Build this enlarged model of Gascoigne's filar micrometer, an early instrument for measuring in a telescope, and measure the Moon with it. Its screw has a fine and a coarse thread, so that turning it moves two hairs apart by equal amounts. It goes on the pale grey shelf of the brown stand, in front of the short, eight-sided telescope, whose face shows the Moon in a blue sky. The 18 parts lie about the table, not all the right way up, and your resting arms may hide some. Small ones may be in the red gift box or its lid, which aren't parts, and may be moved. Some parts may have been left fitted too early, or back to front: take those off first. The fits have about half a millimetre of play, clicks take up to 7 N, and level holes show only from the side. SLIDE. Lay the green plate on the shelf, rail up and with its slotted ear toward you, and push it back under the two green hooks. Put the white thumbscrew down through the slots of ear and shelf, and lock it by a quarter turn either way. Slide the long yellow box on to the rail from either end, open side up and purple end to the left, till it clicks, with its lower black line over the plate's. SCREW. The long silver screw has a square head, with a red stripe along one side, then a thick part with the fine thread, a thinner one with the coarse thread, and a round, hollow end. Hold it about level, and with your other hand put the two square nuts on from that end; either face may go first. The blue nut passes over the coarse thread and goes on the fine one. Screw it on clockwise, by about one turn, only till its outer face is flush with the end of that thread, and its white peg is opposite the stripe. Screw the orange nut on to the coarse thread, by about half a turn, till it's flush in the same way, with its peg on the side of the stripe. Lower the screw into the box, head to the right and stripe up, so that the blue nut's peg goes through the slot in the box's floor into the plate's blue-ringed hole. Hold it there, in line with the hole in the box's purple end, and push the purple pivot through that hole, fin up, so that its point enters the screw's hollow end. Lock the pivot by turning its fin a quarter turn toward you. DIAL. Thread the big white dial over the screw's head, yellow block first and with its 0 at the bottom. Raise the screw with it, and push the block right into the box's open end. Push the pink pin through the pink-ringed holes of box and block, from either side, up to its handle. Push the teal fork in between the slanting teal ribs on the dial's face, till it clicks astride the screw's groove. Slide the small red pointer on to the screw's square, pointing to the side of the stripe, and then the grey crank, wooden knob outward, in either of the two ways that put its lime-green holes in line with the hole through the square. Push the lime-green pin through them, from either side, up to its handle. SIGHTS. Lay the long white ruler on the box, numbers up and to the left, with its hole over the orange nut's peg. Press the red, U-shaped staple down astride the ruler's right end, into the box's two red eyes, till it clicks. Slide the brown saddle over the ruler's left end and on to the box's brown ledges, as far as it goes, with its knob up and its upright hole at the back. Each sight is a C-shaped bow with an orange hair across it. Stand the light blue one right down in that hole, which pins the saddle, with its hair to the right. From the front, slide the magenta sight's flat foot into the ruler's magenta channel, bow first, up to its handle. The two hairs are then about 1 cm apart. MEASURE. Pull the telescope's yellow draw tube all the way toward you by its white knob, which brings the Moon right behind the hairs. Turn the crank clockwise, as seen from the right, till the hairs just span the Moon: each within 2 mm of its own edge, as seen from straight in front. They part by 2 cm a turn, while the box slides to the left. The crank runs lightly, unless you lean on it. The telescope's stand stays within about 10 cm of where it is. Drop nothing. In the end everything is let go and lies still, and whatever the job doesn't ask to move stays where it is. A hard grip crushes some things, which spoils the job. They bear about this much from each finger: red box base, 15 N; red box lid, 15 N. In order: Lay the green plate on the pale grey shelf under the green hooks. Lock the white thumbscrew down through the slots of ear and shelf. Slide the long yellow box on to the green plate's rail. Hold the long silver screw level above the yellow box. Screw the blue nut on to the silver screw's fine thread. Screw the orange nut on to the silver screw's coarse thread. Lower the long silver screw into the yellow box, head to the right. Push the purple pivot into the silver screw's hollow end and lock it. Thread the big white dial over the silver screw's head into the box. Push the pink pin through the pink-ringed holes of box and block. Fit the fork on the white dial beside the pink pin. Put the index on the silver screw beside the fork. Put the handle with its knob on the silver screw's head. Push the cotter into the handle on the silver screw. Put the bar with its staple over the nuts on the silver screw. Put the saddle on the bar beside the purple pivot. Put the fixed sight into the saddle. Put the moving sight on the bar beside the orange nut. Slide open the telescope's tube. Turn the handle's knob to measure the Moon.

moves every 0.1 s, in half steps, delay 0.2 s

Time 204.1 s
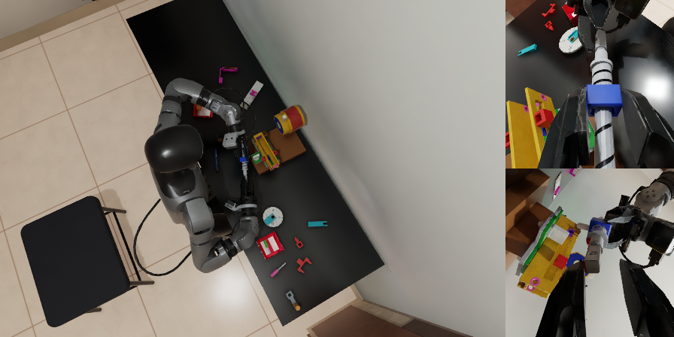C574 R494785321494500600442419496027e462774248 L491784336524553418408538497026e438748389

hold
hold
hold
hold
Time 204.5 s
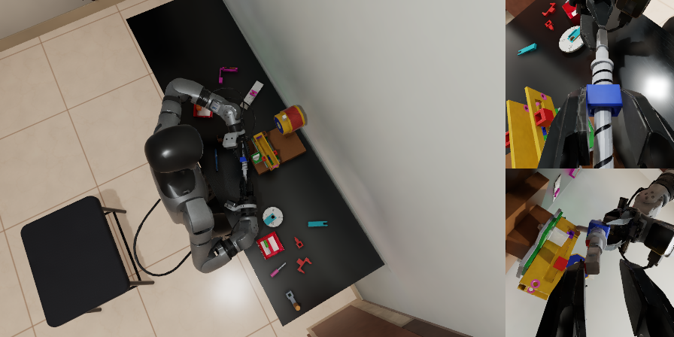C574 R493785321494500600443418496027e462774248 L491784336524553419408538498026e438748389

R500502500506500502491
R500504500510502503491
R497508500515502504494
R496508502512502504500
R494510501512500504500
R494510501512500504500e509494495
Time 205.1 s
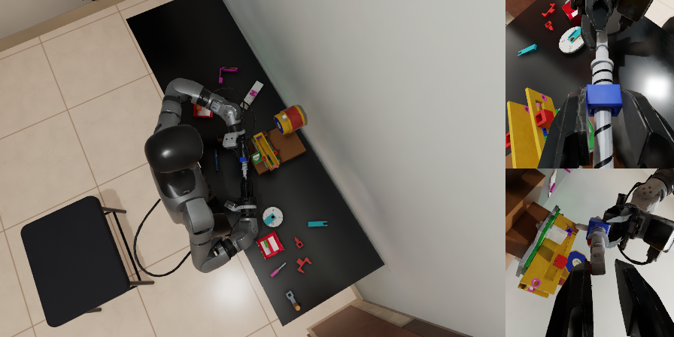C574 R493785321495494600444418492019e462774248 L491784336524553419408538498026e438748389

R494512501512502504500e509494495
R500508500510502503500
R502504501507502504500
hold
